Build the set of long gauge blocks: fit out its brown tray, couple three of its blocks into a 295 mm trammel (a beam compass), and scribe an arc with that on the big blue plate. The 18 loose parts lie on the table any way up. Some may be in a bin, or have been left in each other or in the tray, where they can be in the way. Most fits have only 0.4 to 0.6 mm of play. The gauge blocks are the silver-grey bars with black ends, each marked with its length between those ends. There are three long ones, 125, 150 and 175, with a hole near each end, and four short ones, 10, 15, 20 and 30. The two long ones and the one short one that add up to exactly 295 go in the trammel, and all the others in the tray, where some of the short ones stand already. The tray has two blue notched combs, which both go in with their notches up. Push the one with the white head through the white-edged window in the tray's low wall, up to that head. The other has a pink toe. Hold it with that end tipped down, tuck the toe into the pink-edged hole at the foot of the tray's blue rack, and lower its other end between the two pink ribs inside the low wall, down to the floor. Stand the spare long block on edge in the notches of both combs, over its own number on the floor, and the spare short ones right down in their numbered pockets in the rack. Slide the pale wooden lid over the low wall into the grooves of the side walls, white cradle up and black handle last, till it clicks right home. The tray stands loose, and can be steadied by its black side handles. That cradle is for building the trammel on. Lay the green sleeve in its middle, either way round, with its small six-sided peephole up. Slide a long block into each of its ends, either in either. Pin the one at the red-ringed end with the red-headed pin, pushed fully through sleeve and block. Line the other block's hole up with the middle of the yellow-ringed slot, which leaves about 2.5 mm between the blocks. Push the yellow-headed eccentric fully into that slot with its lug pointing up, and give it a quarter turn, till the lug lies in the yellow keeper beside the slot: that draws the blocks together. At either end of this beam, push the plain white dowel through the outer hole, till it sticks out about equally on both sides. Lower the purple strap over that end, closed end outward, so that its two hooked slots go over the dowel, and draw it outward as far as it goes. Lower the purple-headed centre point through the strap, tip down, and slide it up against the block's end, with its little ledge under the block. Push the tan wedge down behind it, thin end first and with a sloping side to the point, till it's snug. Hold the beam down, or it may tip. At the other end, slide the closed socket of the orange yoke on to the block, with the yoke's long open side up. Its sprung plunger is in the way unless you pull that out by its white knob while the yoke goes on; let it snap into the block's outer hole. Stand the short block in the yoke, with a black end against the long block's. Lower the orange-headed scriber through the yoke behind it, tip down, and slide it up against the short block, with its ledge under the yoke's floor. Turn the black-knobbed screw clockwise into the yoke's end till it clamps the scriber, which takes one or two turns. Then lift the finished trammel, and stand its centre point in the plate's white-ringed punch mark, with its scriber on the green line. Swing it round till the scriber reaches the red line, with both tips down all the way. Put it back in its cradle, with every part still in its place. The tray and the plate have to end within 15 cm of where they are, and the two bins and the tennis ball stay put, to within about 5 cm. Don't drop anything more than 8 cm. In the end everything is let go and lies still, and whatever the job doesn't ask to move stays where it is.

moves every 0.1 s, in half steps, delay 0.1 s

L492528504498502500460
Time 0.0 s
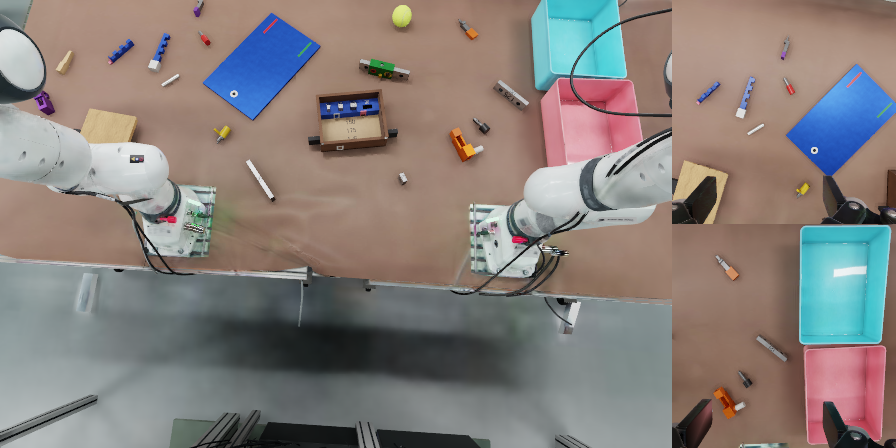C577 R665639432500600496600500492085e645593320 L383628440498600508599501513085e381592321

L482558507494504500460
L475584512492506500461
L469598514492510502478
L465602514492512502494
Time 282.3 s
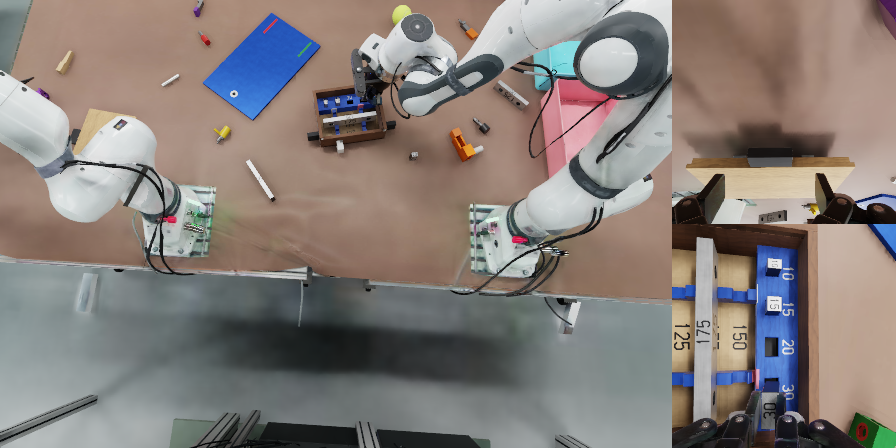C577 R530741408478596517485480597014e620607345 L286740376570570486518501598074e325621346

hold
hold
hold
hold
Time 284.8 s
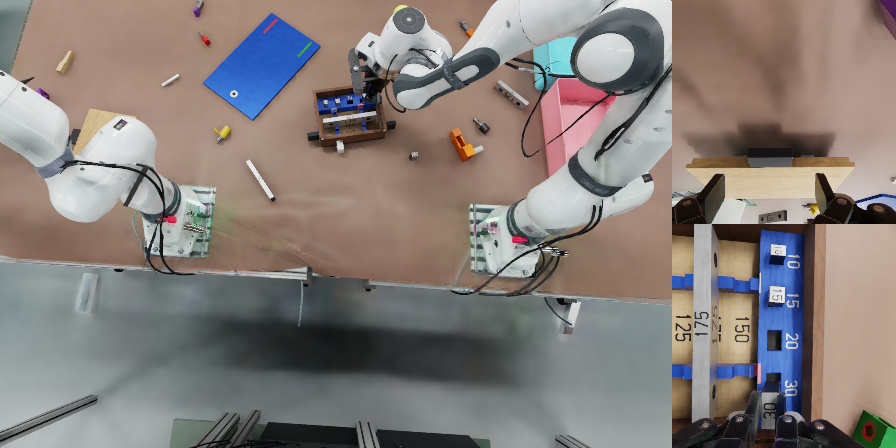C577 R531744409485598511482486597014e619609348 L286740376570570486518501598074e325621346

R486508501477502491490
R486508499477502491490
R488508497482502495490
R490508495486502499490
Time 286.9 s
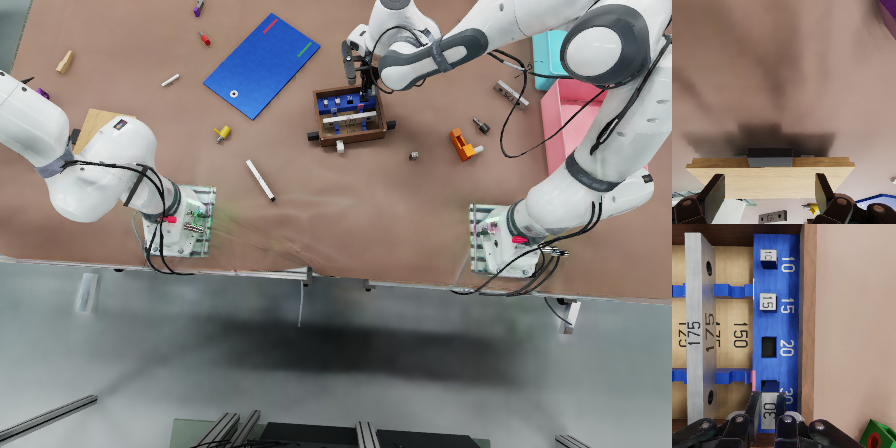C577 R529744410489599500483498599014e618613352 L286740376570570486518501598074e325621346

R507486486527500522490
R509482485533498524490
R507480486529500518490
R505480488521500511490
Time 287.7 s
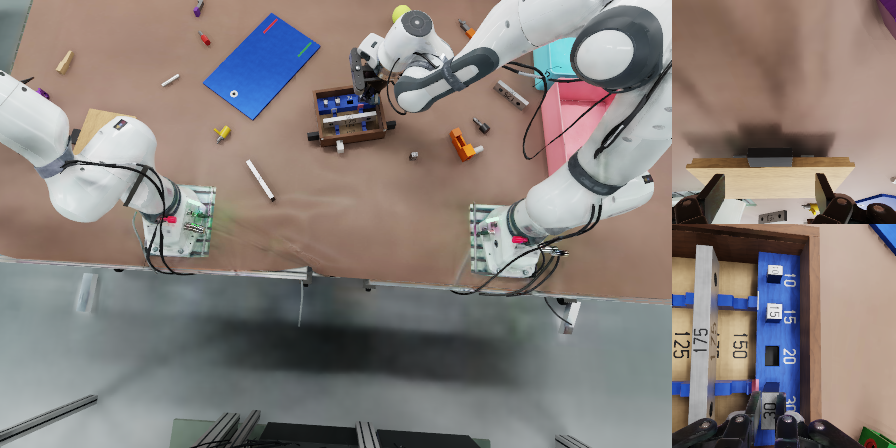C577 R528744408475596512484484597014e620610348 L286740376570570486518501598074e325621346

R514482499508502500490
R514482501506502500490
R512484503
R506488504
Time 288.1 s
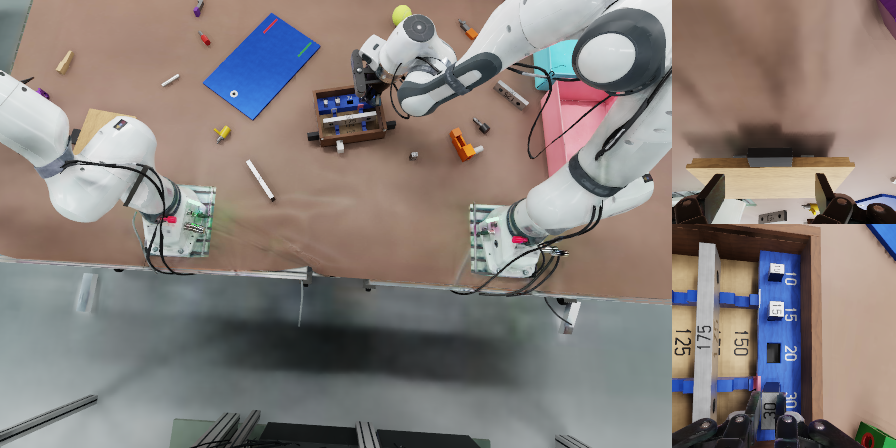C577 R529743408475596515484481597014e620608346 L286740376570570486518501598074e325621346

R502494504
R498498504
R496504502
R496506502
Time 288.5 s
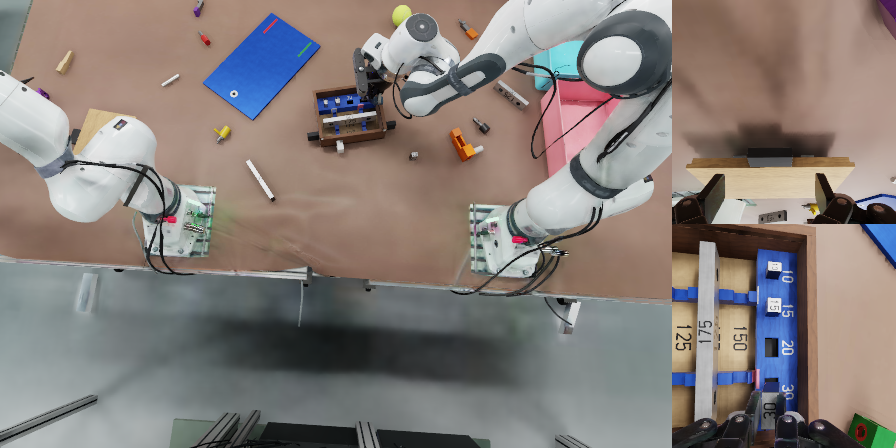C577 R530741408475595517485479597014e621607345 L286740376570570487518501598074e325621346

R496506502
R496504502
R496504502
R496504502
R496504502
R496504502
R496504502
R496504502
R494502502
R494500504
R494498504
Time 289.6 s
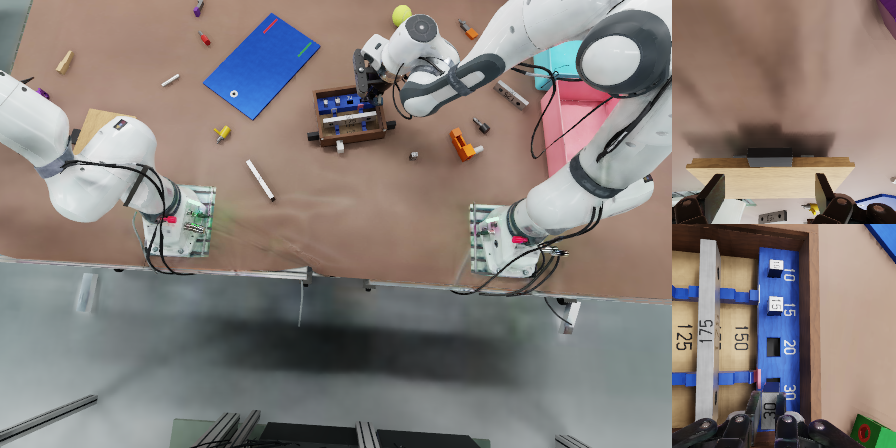C577 R530742408475596516485480597014e621607345 L286740376570570487518501598074e325621346

R496498502
hold
hold
hold
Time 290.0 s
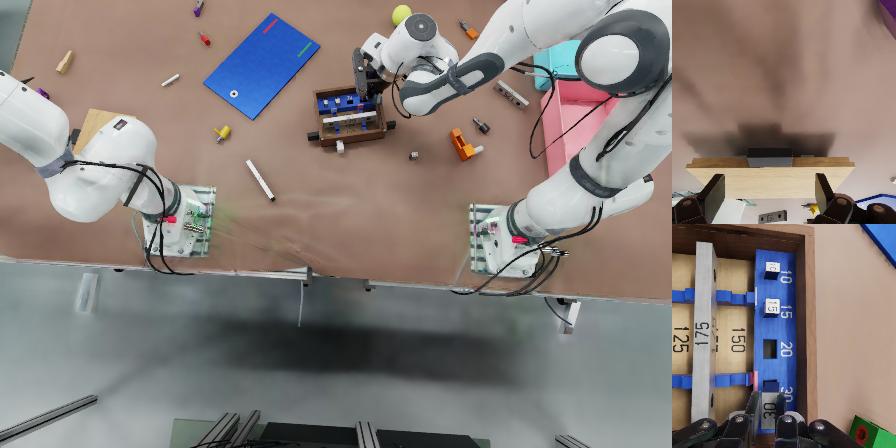C577 R529741408475595516485480597014e620607346 L286740376570570487518501598074e325621346

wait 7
R502504502
R502508502
R502510502
R502512502
R502510504
R502508506
R500506506
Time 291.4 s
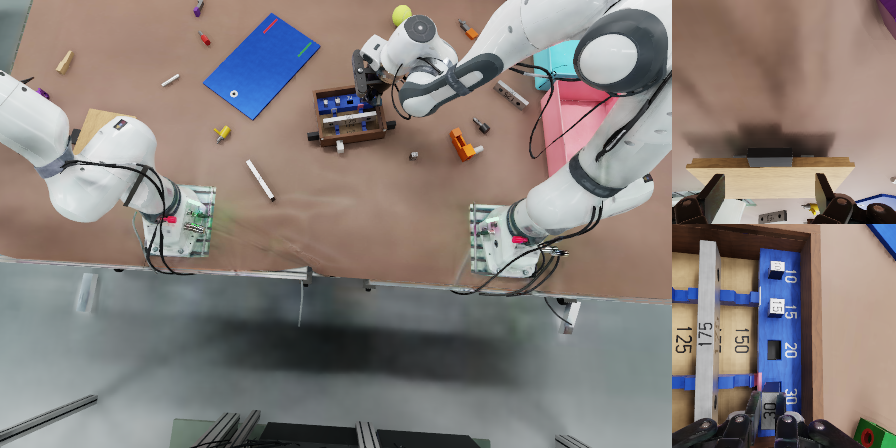C577 R529743407475596515485481597014e620608346 L286740376570570487518501598074e325621346

R500504508
R500502508
R500502508
R500502506
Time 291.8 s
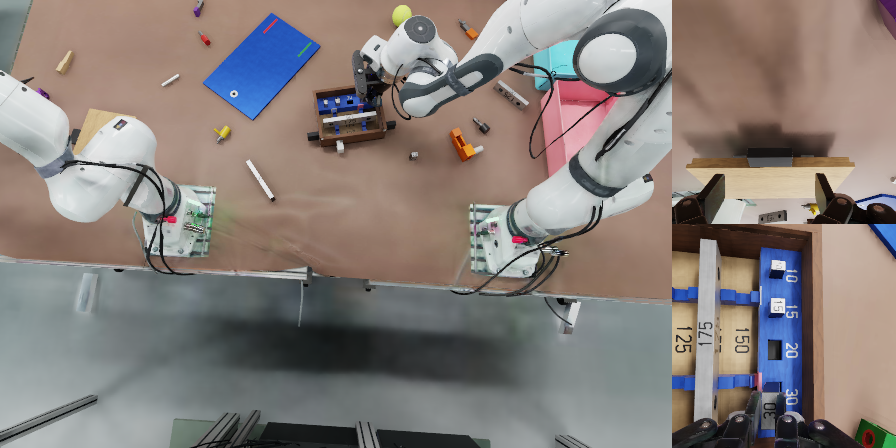C577 R529743408475596515484480597014e620608346 L286740376570570487518501598074e325621346

R500502504
hold
R496500498
R496500498
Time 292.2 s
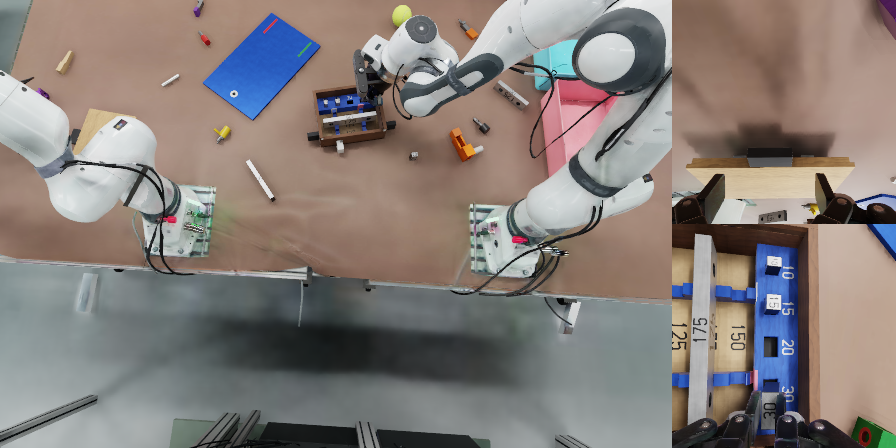C577 R530743409475595516484480597014e620608347 L286740376570570487518501598074e325621346

hold
hold
hold
hold
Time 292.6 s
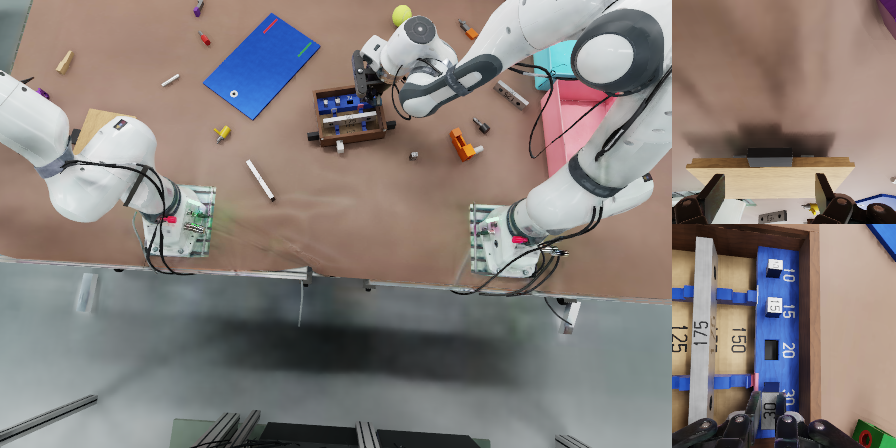C577 R529743408475595516484479597014e620608347 L286740376570570487518501598074e325621346

hold
R502500498
R504500498500498502490
R504500496
R506502496
R508502494
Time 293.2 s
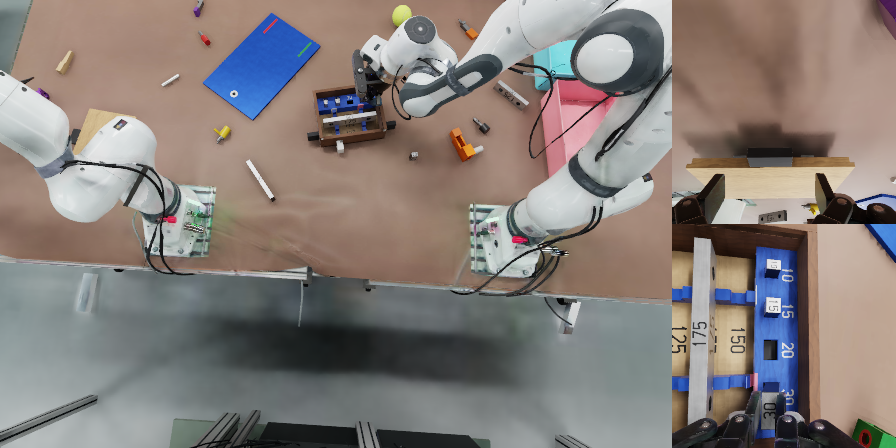C577 R529743408475595516485479597014e620608347 L286740376570570487518501598074e325621346

R510502493
R512502491
R512502491
R513502491
R513504491
R513502491
R513502491
R512502493
R512500493
R510500495
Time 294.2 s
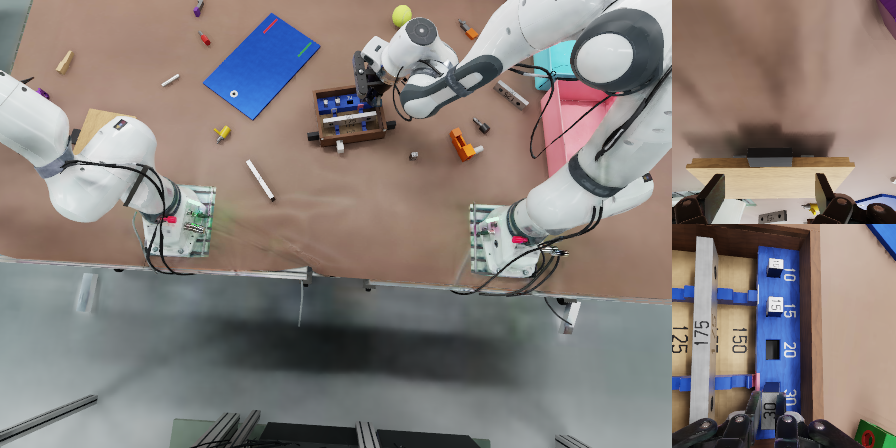C577 R530744408474595516485479597014e620609347 L286740376570570487518501598074e325621346

R508498494
R508498494
R508498494
R508498494
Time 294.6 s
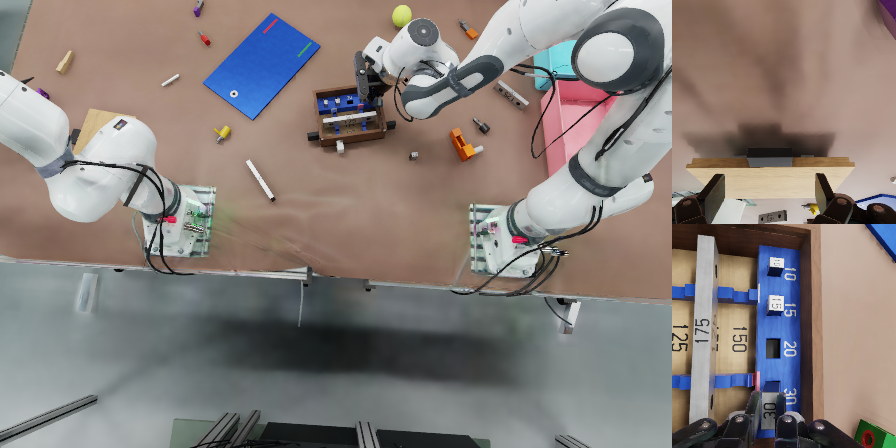C577 R530744408473595516484479596014e620609347 L286740376570570487518501598074e325621346

R508498494
R508500496
R508500496
R508500496
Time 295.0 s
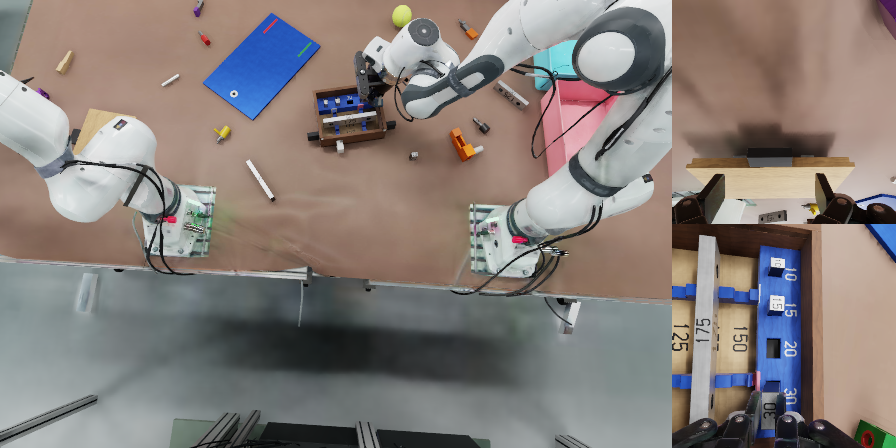C577 R530744408473595516484479596014e620608347 L286740376570570487518501598074e325621346

R508500496
R506500496
R506500496
R504500496
R504500496
R502502498
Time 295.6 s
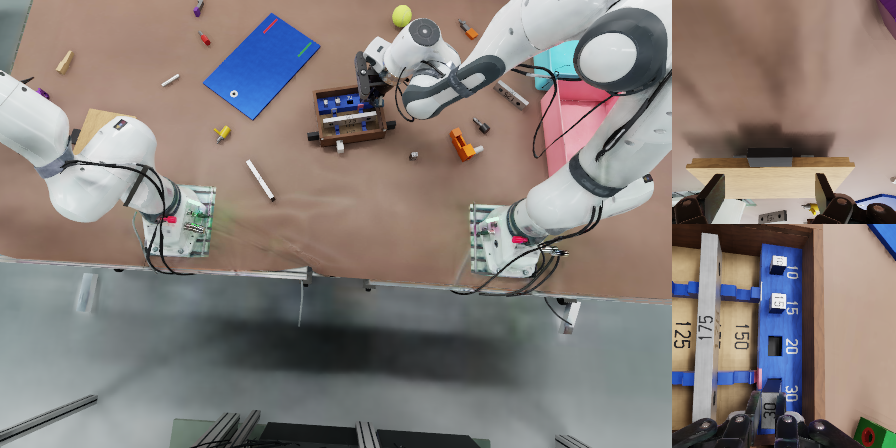C577 R531744408473595516484479596014e621608346 L286740376570570487518501598074e325621346

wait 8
R500502498496502496490
R500504500494502494490
R498504500494502492490
R496504502491504490490
R494506504490504493490
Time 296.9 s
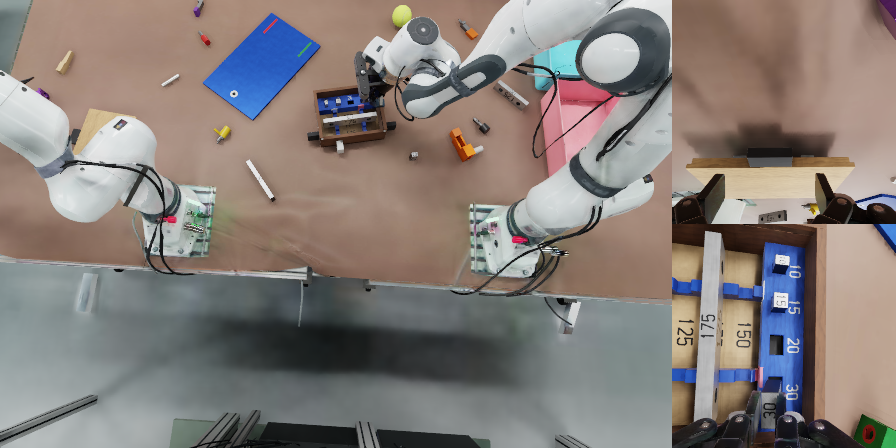C577 R532743407476596515483480596014e621607346 L286740376570570487518501598074e325621346

R487508509490504495490
R477508515490504497490
R471508520490504499490
R467508522488502501490
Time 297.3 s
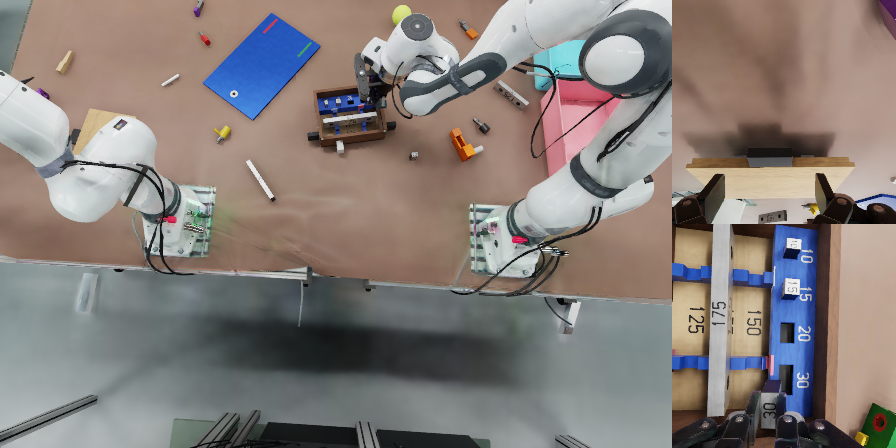C577 R534744405483598512482485597014e621607345 L286740376570570487518501598074e325621346

R462506526488502503490
R456506529488502505490
R450506531488502505490
R450508531488502505490
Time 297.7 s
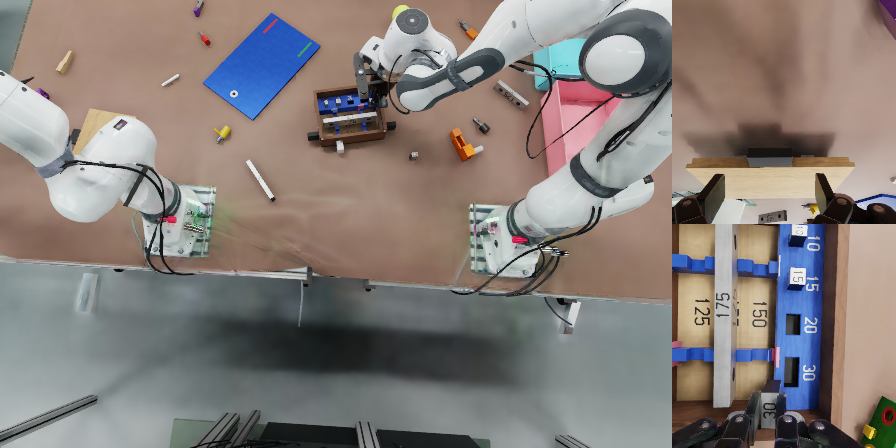C577 R536744404488599508483490598014e621607345 L286740376570570487518501598074e325621346

R448508533488500505490
R448510533486500507490
R448510533486502507490
R448512533486502507490
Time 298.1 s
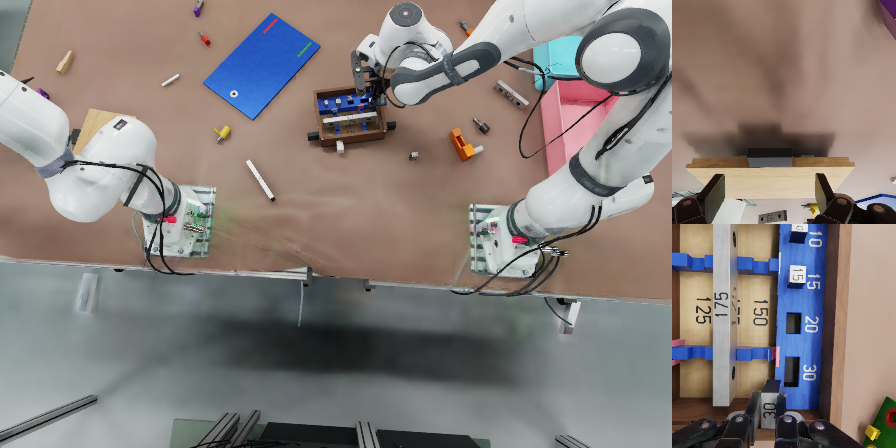C577 R536744405492600504482495598014e620608347 L286740376570570487518501598074e325621346

R446514533486502507490
R448514531488502509490
R448514531491502511490
R448514529495502510490
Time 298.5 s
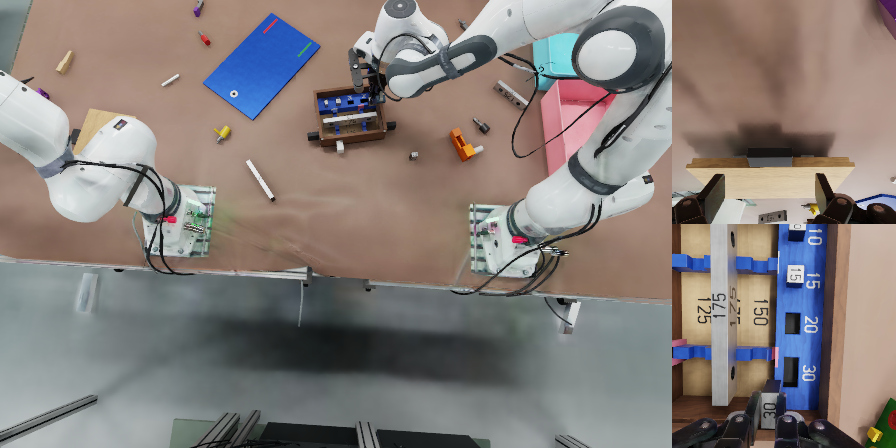C577 R536744405495600500482499598014e620610348 L286740376570570487518501598074e325621346

R450514529495502512490
R450514527495502512490
R453514525495502512490
R461514522497502510490
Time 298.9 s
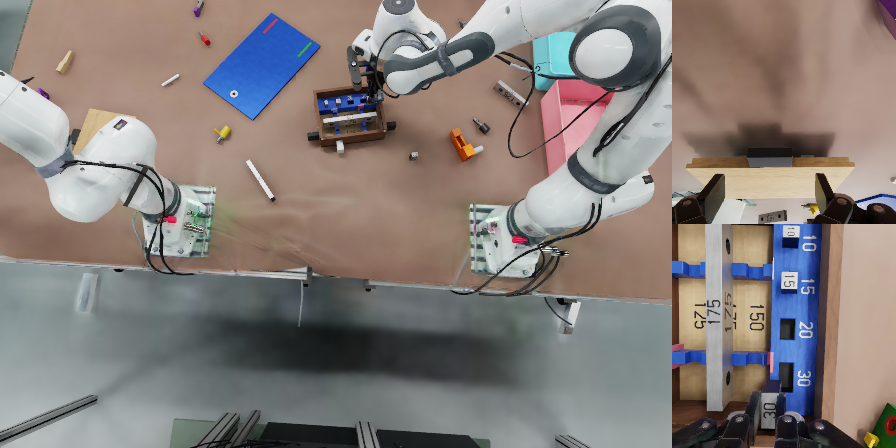C577 R534744407493600499483500598014e620611350 L286740376570570487518501598074e325621346

R471514516498502506490
R479514509
R482514505
R482514505
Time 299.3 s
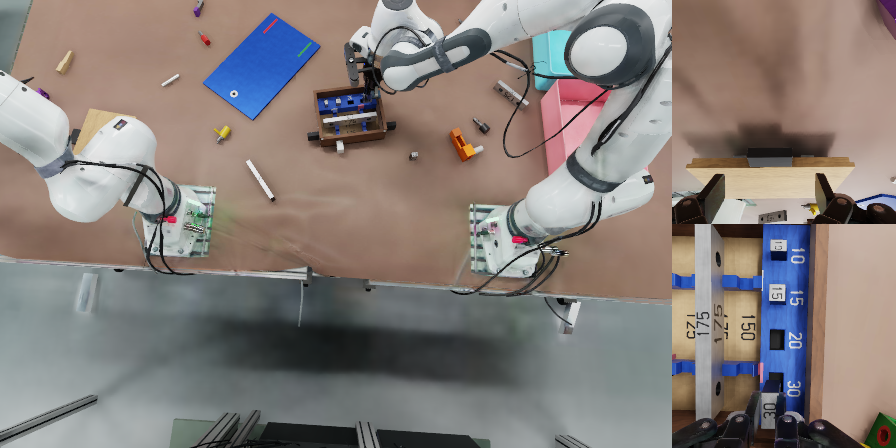C577 R531744408491600498483501599014e619612352 L286740376570570487518501598074e325621346

R484514505
R486514503
R486514503
R486514503
R486514503
R486514503
R486514503
R486514503
R486514503
R486514503
R486514503
R490510503
R492506500
R496502500
R498498500500500500490
R500496500
R500494500502500496490
R500492500506500494490
R498492500507500490490
R498492500509502487490
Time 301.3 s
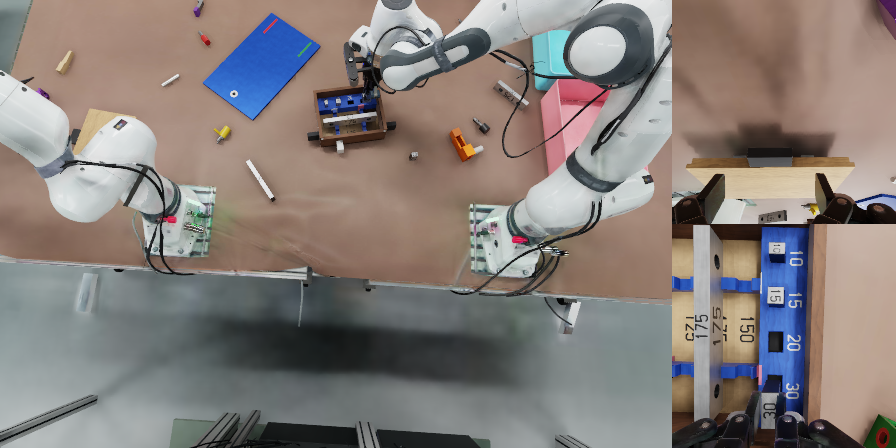C577 R531744408491600498483501598014e619613352 L286740376570570487518501598074e325621346

R500492504511502485490
R503492510515504483490
R505490512515504483490
R505490514517504483490
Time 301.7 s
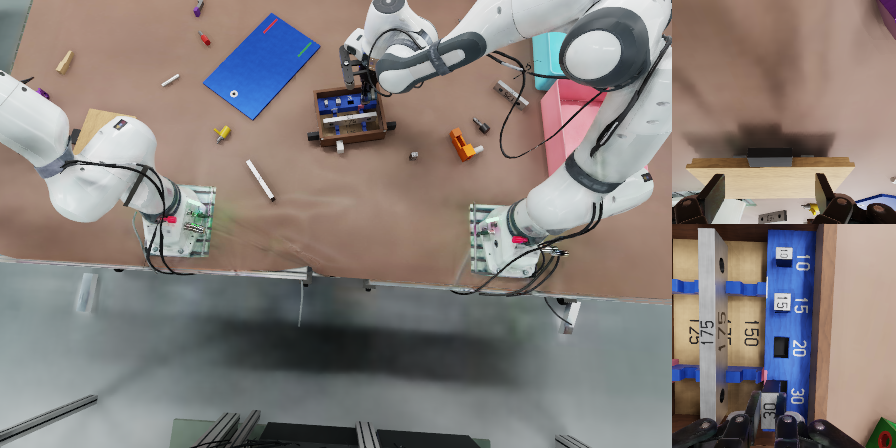C577 R529744407495600499482500598014e617613351 L286740376570570487518501598074e325621346

R505490514517504483490
R507492514515504487490
R507492516511504489490
R509492515510504493490
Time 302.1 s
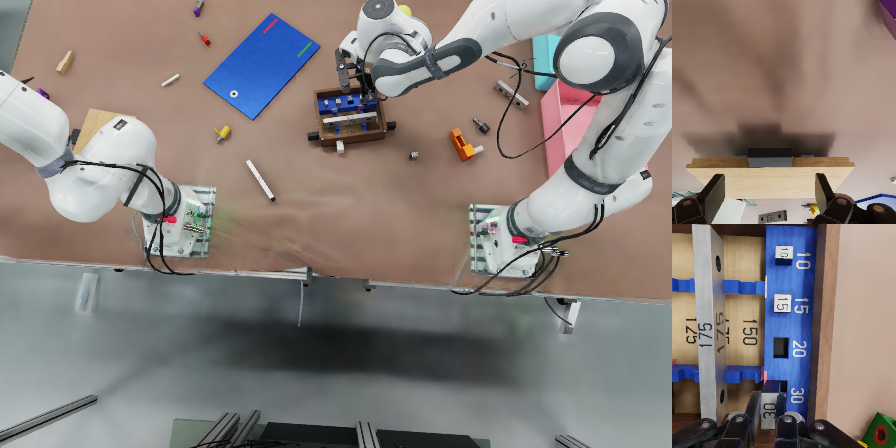C577 R529744407501600503482497598014e614613350 L286740376570570487518501598074e325621346

R509492515510504493490
R509492515510504493490
R509492515508502494490
R509492512506502496490
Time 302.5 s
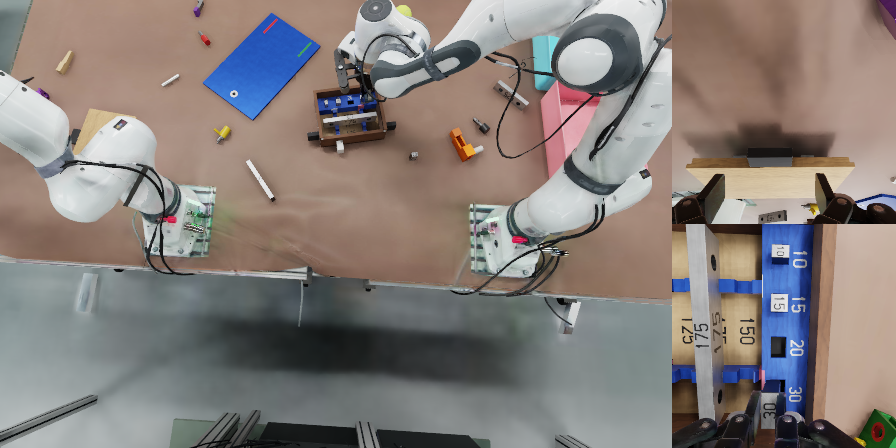C577 R529744407502600505483496599014e614613349 L286740376570570487518501598074e325621346

R509492510
R504494504
R502492500
R498492496
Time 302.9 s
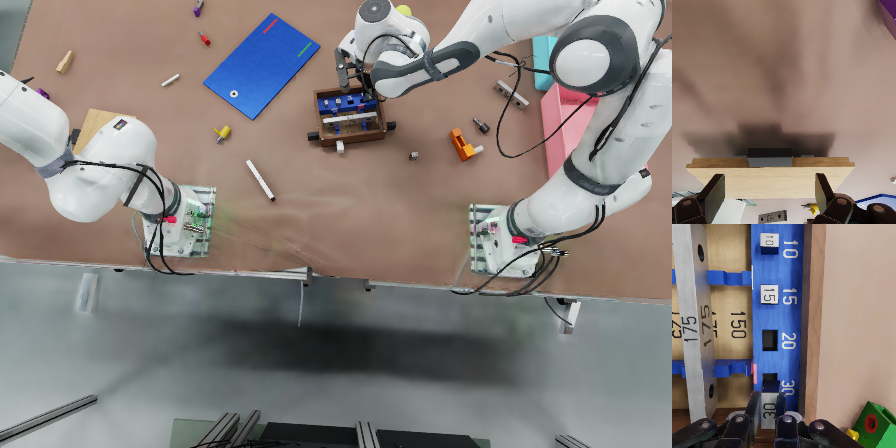C577 R530744409504600507484494599014e613613349 L286740376570570487518501598074e325621346

R498492496
R500494496
R500498494
R500500494
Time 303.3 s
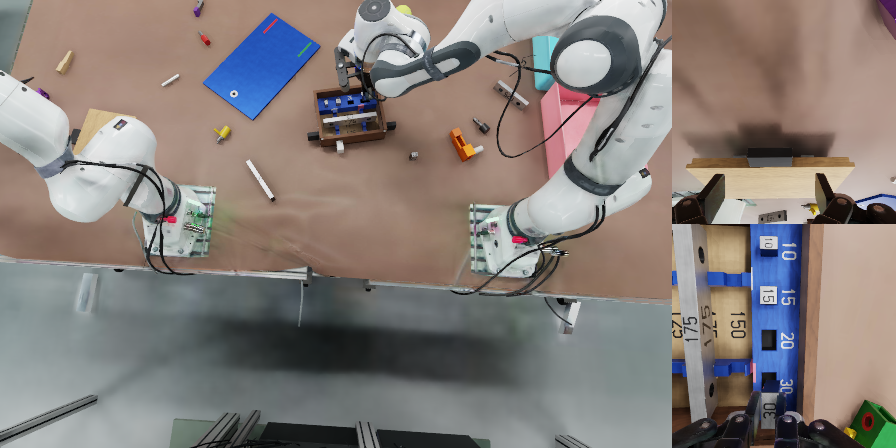C577 R530743409504600507484493598014e613613349 L286740376570570487518501598074e325621346

R500502494
R502502496
R502502496
R502502496
R502502496
R502502496
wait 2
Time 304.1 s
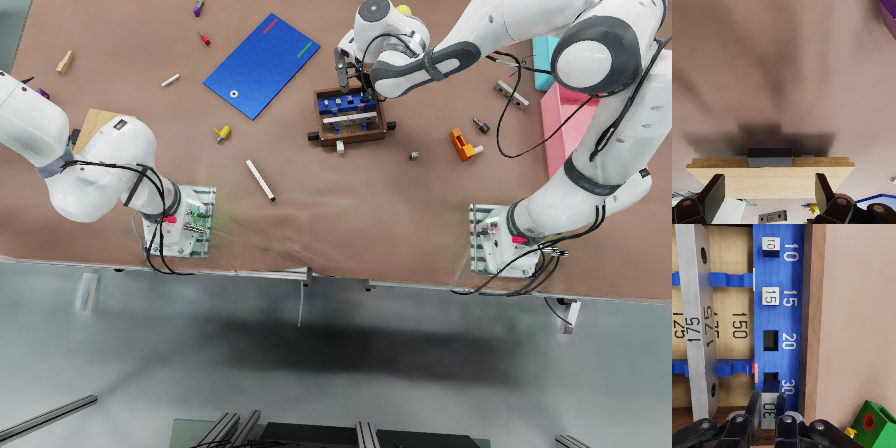C577 R530743409504600507484494598014e613613349 L286740376570570487518501598074e325621346

hold
hold
hold
hold
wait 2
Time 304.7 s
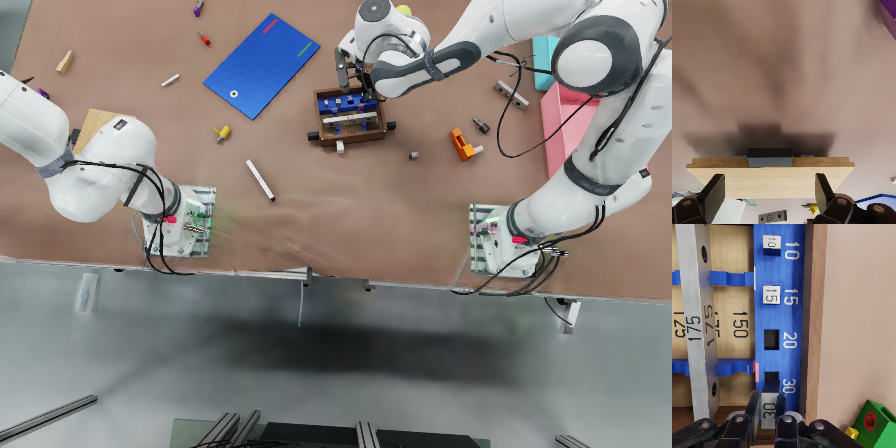C577 R530743409504600507484494599014e613613349 L286740376570570487518501598074e325621346

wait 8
R496500500500498504490
R496500500498498506490
R496500498498498508490
R496500498496498508490
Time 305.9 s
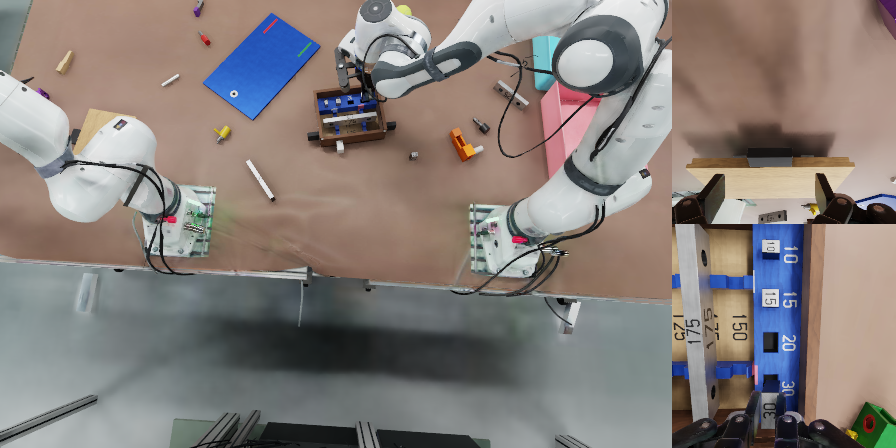C577 R530743409502600507484493599014e614612349 L286740376570570487518501598074e325621346

R498500498498498506490
hold
R498502498
R498502496
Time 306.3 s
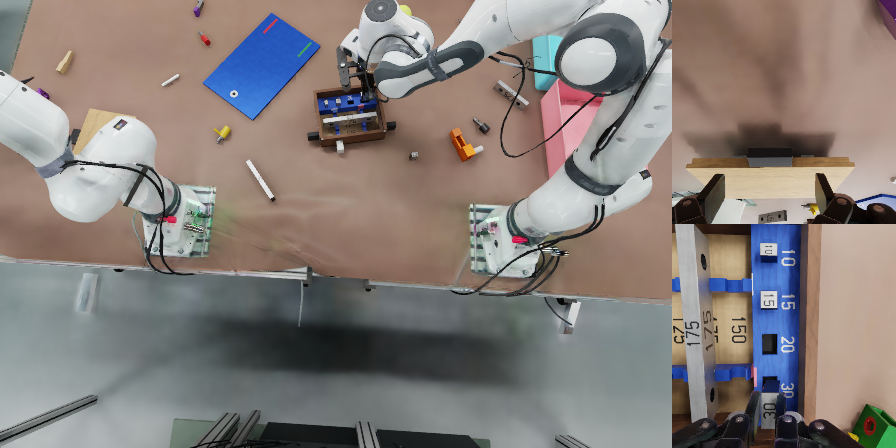C577 R529743409499600507485493599014e615612349 L286740376570570487518501598074e325621346

hold
R498502498
hold
hold
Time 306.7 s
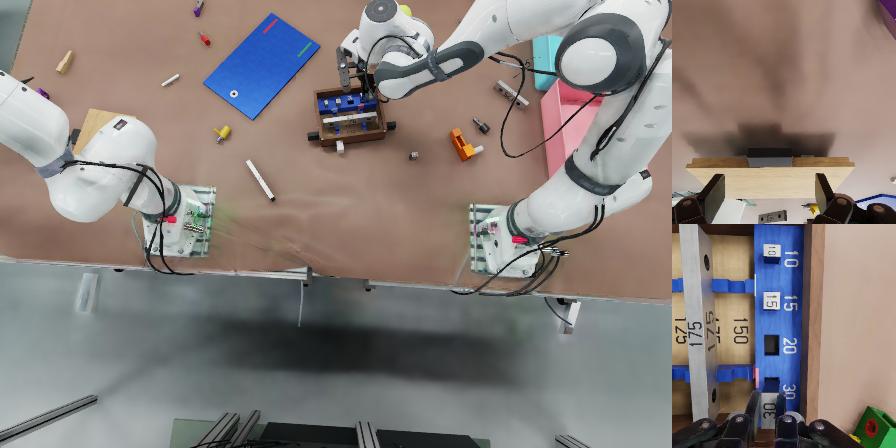C577 R529743409499600507484493599014e615612349 L286740376570570487518501598074e325621346

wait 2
R500504502
R500504500
R500504500
R498506500
R498504500
R498504500
R498504500
R496504498
R496504498
R496504498
R496504498
R494504496
R494506498
R496506498
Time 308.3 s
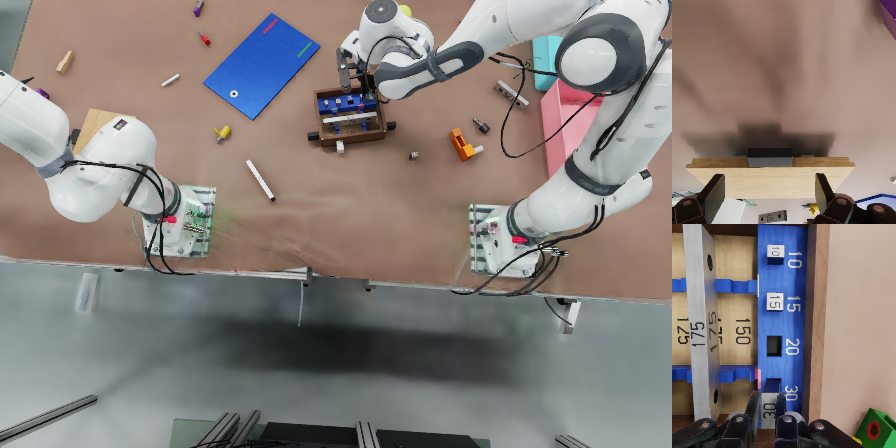C577 R529743408499600506484493598014e615612349 L286740376570570487518501598074e325621346

R496506500
R498508500
R498508502
R498508502
R498508504
R498510504
R498510504
R498510504
R498510504
R498510504
R498510504
R498510504
R498510504
R498510504
R498510504
R498510504
R498510504
R498510504
R498510504
R498510504
R500508504
R500508504
R502508504
R502506504
R504506504
R504506506
R504506506
R504506506
R504506506
R504506506
R504506506
R502506506
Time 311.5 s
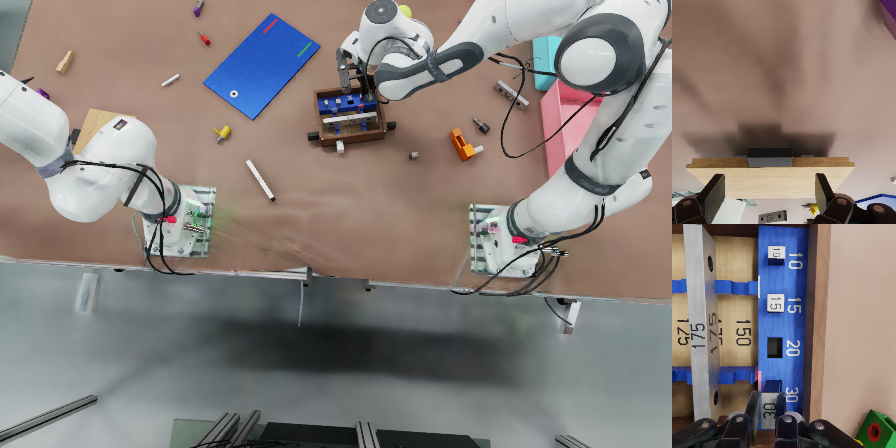C577 R529744408499600507484493598014e614612349 L286740376570570487518501598074e325621346

R502506504
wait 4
R498500500
hold
R496500500
R494500500
R494500498
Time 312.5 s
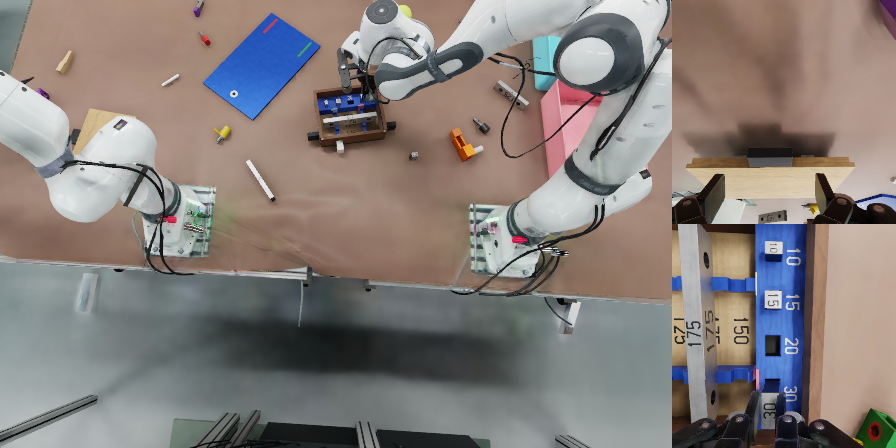C577 R529744408499600507484493598014e614612349 L286740376570570487518501598074e325621346

R494500498
R494502498
R494502498
R494502498
R494504500
R494504500498498500490
R494506500496498502490
R496508500
R496508500494498504490
R496510500494498504490
R498510500492498506490
R498510500492498506490
R498510500492498506490
R498510500492498506490
R498510500492498506490
R498510500492498506490
R498510500492498506490
R498510500492498506490
R498510500492498506490
R498510500492498506490
R498510500492498506490
R498510500492498506490
R498510500492498506490
R498510500492498506490
R496508500494498504490
R496506500496498502490
R494504500
R494500500498498500490
R492500498
R492498498
R490498499
R490498499
R488500499
R488500499
R488500499
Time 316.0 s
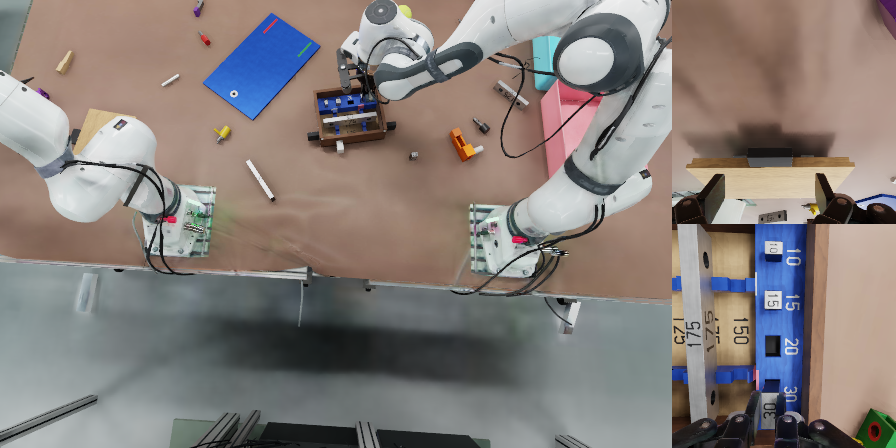C577 R529744408499600507484493598014e614613349 L286740376570570487518501598074e325621346

R488500499
R488500499
R490502499
R492498498
R492494498
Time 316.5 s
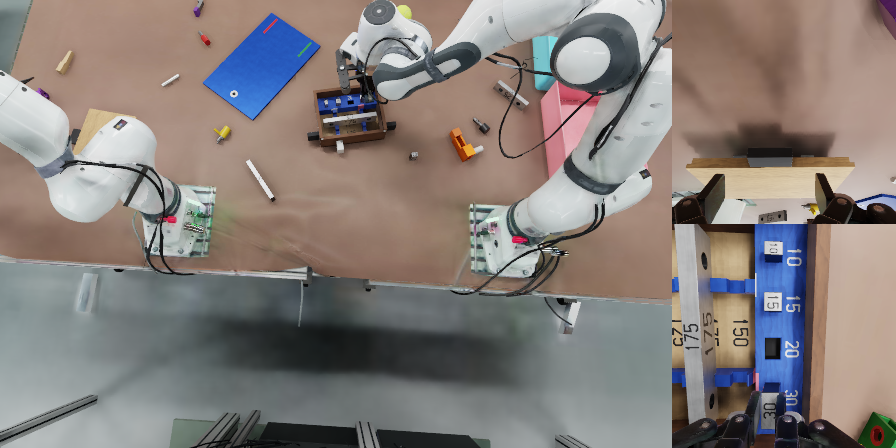C577 R529745408500600506484494599014e614613350 L286740376570570487518501598074e325621346

R494496498
R494498498498498504490
R496498500
R496500500496498506490
R496500500496500506490
R498502500494500506490
R498502500494500506490
R498502500494500506490
R498502500496500506490
R498502500496500506490
R498504500494500508490
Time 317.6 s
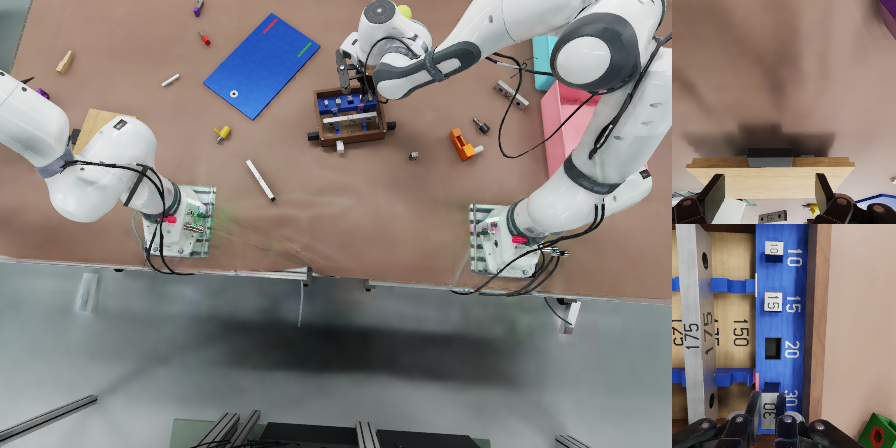C577 R529745408499600505483495598014e614614350 L286740376570570487518501598074e325621346

R500504500494500508490
R500506500495500510490
R500508500495500510490
R502508500495500510490
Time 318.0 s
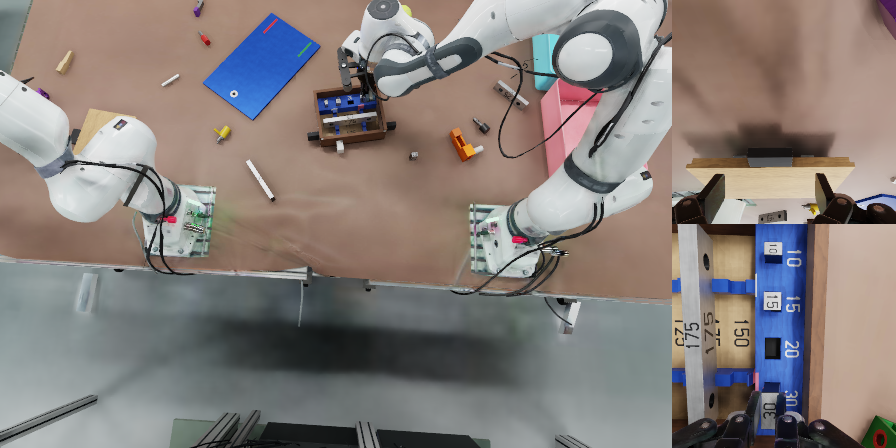C577 R529746409497600502484497599014e615614351 L286740376570570487518501598074e325621346

R502508500495500510490
R502510500496500508490
R502512500496500508490
R502512500498500508490
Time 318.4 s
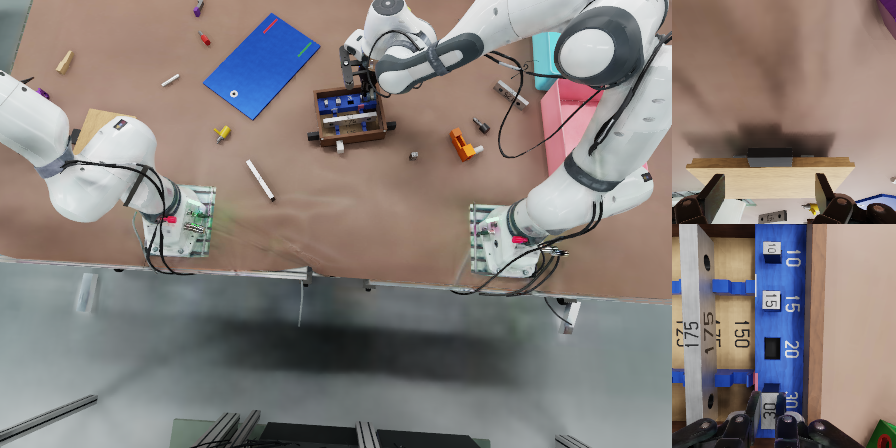C577 R529746409494600499484500599014e617615353 L286740376570570487518501598074e325621346

R502514500498500508490
R502512500498500506490
R502510500
R502508498
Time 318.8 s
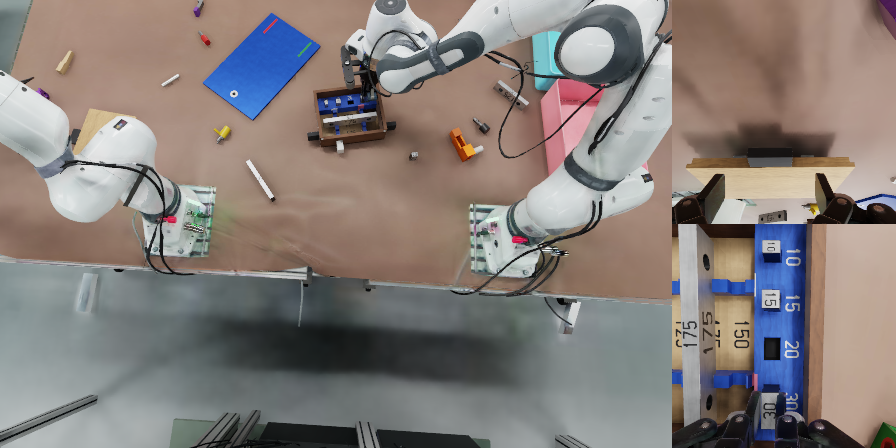C577 R529747409492600498484501599014e617615354 L286740376570570486518501598074e325621346

R502506498
R502506498
R502504498
R502504498
R502504498
R502504498
R502504498
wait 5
R502502498500500504514
R502502498500500504512
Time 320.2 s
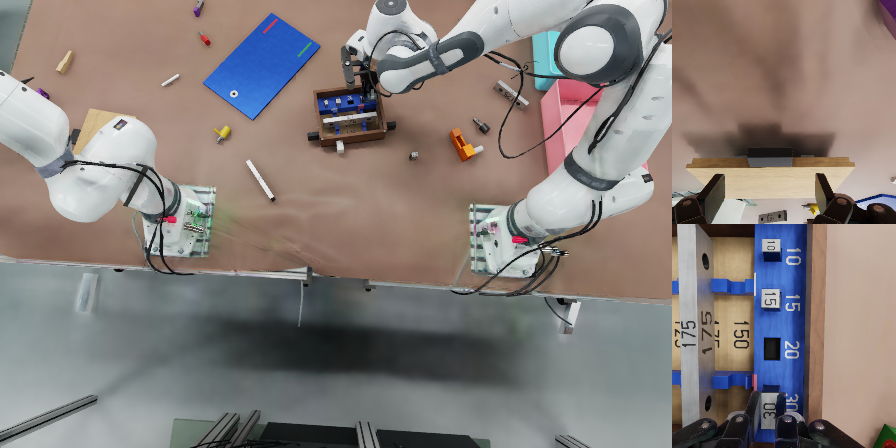C577 R529748409492600498484501599014e617616354 L286740376570570486518501598074e325621346

R502502498500500504512
R506502496
R512498495
R512492495
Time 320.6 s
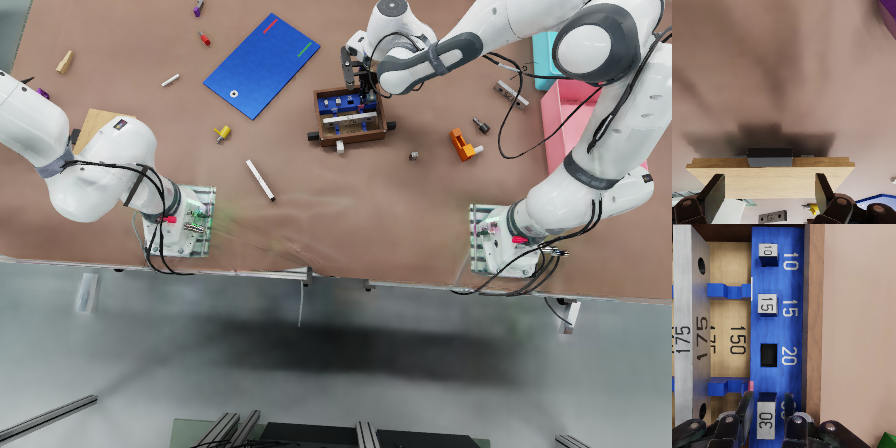C577 R528749409490599498484500599026e617616355 L286740376570570486518501598074e325621346

R510490495
R510490495
R510492495
R510492495
